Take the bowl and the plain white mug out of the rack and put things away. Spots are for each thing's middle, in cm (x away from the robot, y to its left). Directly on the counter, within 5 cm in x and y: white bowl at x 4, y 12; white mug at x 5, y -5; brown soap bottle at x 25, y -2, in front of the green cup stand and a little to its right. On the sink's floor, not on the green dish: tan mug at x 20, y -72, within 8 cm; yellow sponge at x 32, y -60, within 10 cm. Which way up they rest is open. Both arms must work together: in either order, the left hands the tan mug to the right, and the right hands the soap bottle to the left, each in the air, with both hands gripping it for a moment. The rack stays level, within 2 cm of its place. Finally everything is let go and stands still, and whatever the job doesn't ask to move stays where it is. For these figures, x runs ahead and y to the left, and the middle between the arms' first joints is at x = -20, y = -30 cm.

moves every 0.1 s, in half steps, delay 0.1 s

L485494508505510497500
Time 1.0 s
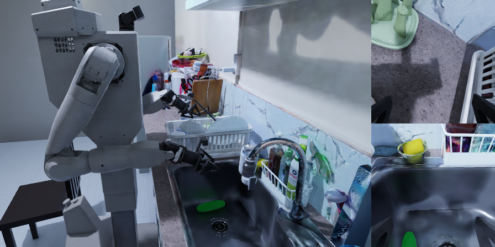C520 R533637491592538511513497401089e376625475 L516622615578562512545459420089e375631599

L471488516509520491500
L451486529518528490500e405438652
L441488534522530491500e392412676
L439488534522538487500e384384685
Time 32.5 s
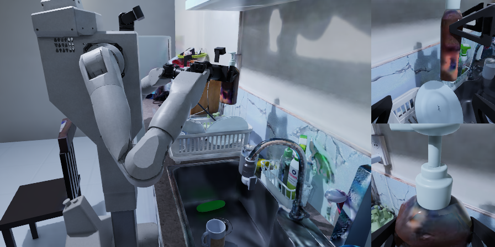C520 R550542534571513569570501429075e469598419 L522555566583511445445501417089e416601669

R463466561503482494490e542474506
R477464533503488492490
R487460520503494490490
R486470526503494492490
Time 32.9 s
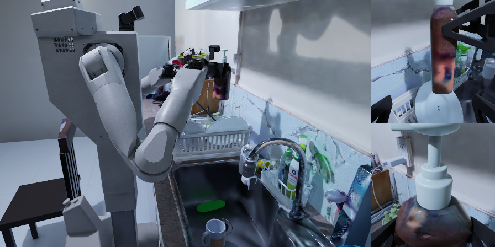C520 R543541545562513578578501438075e475596421 L522555566583511445445501417089e416601669

R483476532503490494490e528474500
R486472524505492495490e525470492
R494470511503496492490
R501470506503500492490
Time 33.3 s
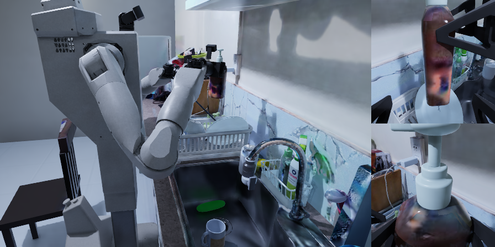C520 R539540551556513582583502444075e478593422 L522555566583511445445501417089e416601669

R496476512503498494490
R494478513503498494490e517480496
R497476510503498494490e518474490
R497472508503498494490
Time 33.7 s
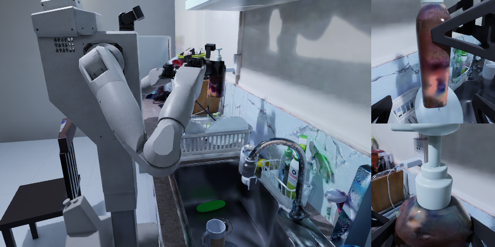C520 R538540554554512583584501445075e480592422 L522555566583511445445501417089e416601669

R502472502503500492490
R502478502505500495490
R502482500
R504478499505502495490e507486493
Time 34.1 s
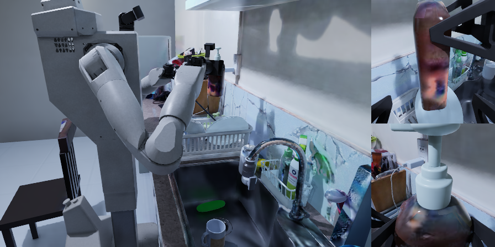C520 R537539556552512584585501447075e481590422 L522555566583511445445501417089e416601669

R505480497503502494490e507484493
R505478495
R507476491503504494490
R505484497
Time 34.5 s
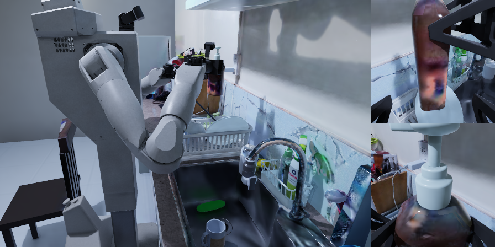C520 R537538556552511585585501448075e482589421 L522555566583511445445501417089e416601669

R500494500
hold
hold
hold
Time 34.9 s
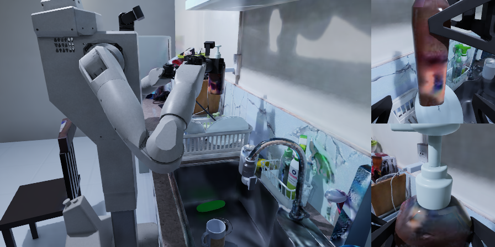C520 R537537556553510584585500447075e482589421 L522555566583511445445501417089e416602668

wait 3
L520504487
L540506474
L535498481
L534494487
L530498486
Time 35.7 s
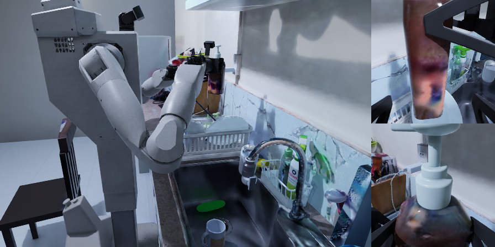C520 R537537556553510584585500447075e482589421 L527556562582510444444500417089e422604664

L529502480e538502487
L526498488e531496494
L521496493
L517498492
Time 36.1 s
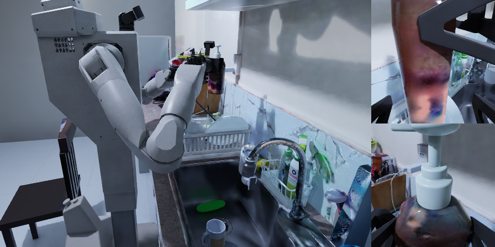C520 R537537556553510584585500447075e482589421 L531557558582511444444500417089e428605662

L517500492
L515500492
L515498492e518494499
L515500492e520492501
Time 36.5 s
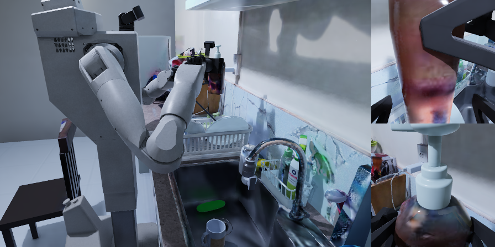C520 R537537556553510584585500447075e482589421 L534557557582511444444500417089e431605661

L513498496
L508498501500500500460
L502498500500500500460
L500498500500500500460
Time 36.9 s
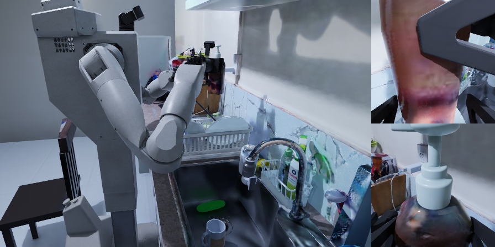C520 R537537556553510584585500447074e482589421 L536557556582511445444501417066e433604661

L500498498500500500460
L498500498500502500460
L498500498498500500460
L498500498500500500460
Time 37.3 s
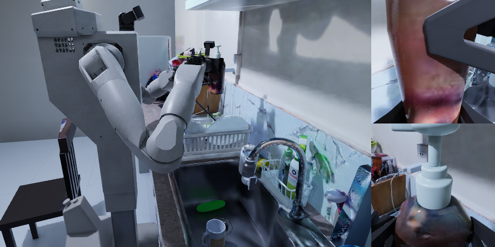C520 R537537556553510584585500447074e482588421 L536557557583511445445501417048e433604661

hold
hold
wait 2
R500500500500500500517
R500500500500500500517
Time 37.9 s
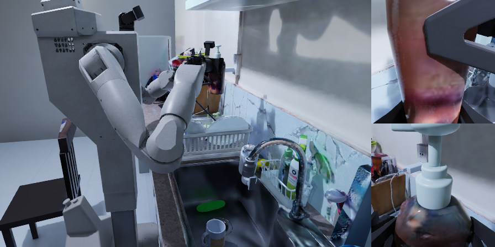C520 R537537556553510584585500447075e482588421 L536557556583511445445501417048e433605661

R500500500500500500515
R498510502 L502492502
R500512502 L502486502
R500510502 L500488502
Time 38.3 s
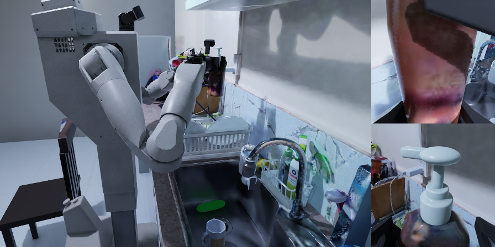C520 R538534555554508584584500446089e483588421 L536560556582514445444500417047e433605661

R500508500 L500490500
R485502476 L500492500
R470498453 L500496500
R463502436496500499500
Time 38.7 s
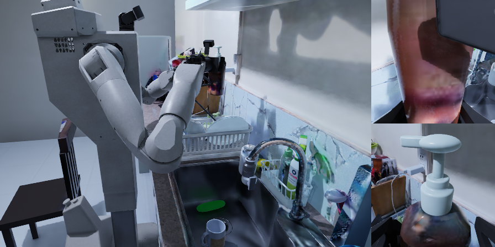C520 R536535553553508584585500447089e481587419 L536558556583512445444500417047e433605661

R463508434
R464526444485498494500
R466542453475496488500 Le503490510
R473552462468494483500 L492500525500498500490e480478529
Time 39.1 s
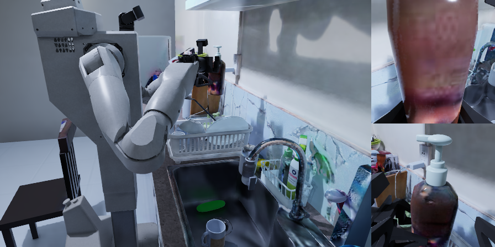C520 R528535542552511585585493448089e470578404 L536558556583512445444500417047e432604662

R477556464466492481500 L482500552500496500490
R479552467465492477500 L479502574500492500490
R478556469465494479500 L476514571501492504490
R476554470465494479500 L472520565501494506490
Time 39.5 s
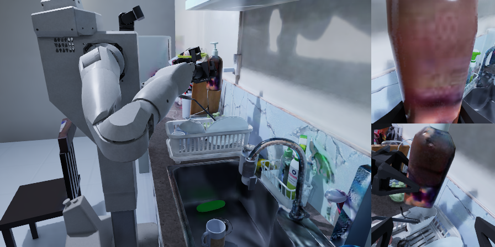C520 R524544536550521584585472456089e462566393 L534554565585509448447501415047e427600668

R476552470467492479500 L472516565501494504490
R476554468465492479500 L474512567502494502490
R476554468465492479500 L474514569501494504490
R474554472467492479500 L474522567501494504490
